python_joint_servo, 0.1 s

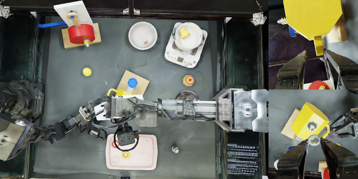R joints 0 27 -29 0 90 -104, 5 24 187, 1 1 -100, -26 96 1, 22. L joints -26 32 55 118 86 -82, 34 92 78, 57 -82 -4, 5 9 -99, 33. Camera 3 -17 860, 9 -1 -100, 3 -100 1
right.servo_j([-0.004, 0.468, -0.498, -0.005, 1.576, -1.823])
right.gripper.move(0.022)
left.servo_j([-0.453, 0.557, 0.953, 2.062, 1.506, -1.431])
left.gripper.move(0.033)

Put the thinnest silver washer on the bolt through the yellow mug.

right.servo_j([-0.007, 0.465, -0.424, -0.005, 1.514, -1.821])
right.gripper.move(0.000)
left.gripper.move(0.034)
